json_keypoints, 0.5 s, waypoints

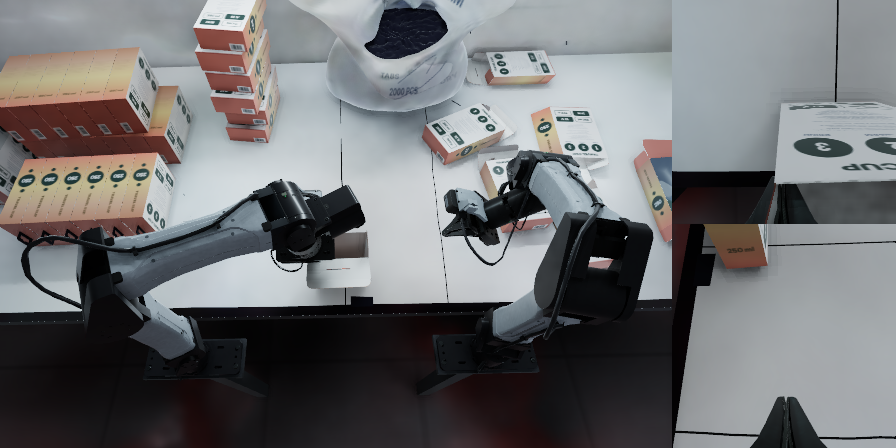R 228 -241 134, -1 71 -71, 100 0 -2, 2. L 174 54 184, 32 1 -95, 2 -100 0, 3. Camera -145 -9 851, 49 1 -87, -2 -100 -2
{"right": {"points": [229.5, -325.9, 219.1, 217.0, -241.1, 134.4, 238.7, -241.0, 134.1]}, "left": {"points": [135.7, 53.1, 297.5, 174.1, 42.8, 183.8, 173.7, 65.4, 183.8]}}

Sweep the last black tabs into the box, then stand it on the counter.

{"right": {"points": [229.5, -325.9, 219.2, 216.6, -241.1, 134.6, 239.4, -241.1, 134.2]}, "left": {"points": [134.9, 51.5, 289.1, 167.7, 42.2, 173.6, 167.7, 63.4, 173.8]}}
